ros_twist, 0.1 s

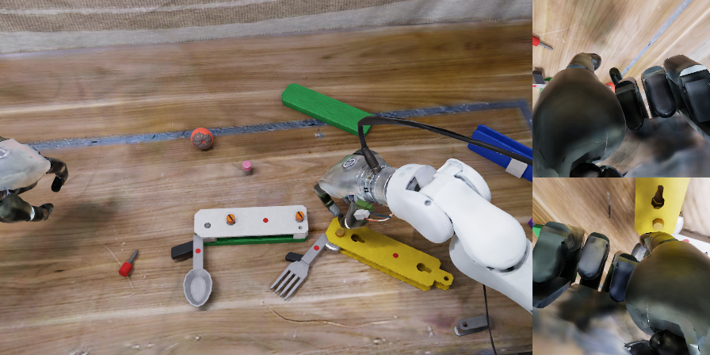R 506 -148 52, 1 0 -100, -97 -23 -1, 0, tips -3 -155 236, -5 -159 236, 5 -144 145, 30 -140 147, 46 -147 132. L 555 287 140, 20 -7 -98, 92 -33 21, 19, tips -44 149 232, -43 178 230, -22 150 141, 1 149 140, 15 160 128. Camera 29 42 881, 57 -9 -82, -15 -99 0

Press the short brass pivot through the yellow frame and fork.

right_twist: {linear: {x: -0.027, y: 0.009, z: -0.031}, angular: {x: 0.00, y: 0.00, z: 0.00}}
right_gripper: {position: 0.000}
right_thumb: {thumb_x: 0.000, thumb_y: 0.000, thumb_z: 0.000}
right_index: {index_x: 0.000, index_y: 0.000, index_z: 0.000}
right_middle: {middle_x: 0.000, middle_y: 0.000, middle_z: 0.000}
right_ring: {ring_x: 0.000, ring_y: 0.000, ring_z: 0.000}
right_little: {little_x: 0.000, little_y: 0.000, little_z: 0.000}
left_twist: {linear: {x: 0.000, y: 0.000, z: 0.000}, angular: {x: 0.00, y: 0.00, z: 0.00}}
left_gripper: {position: 0.021}
left_thumb: {thumb_x: 0.000, thumb_y: 0.000, thumb_z: 0.000}
left_index: {index_x: 0.000, index_y: 0.000, index_z: 0.000}
left_middle: {middle_x: 0.000, middle_y: 0.000, middle_z: 0.000}
left_ring: {ring_x: 0.000, ring_y: 0.000, ring_z: 0.000}
left_little: {little_x: 0.000, little_y: 0.000, little_z: 0.000}
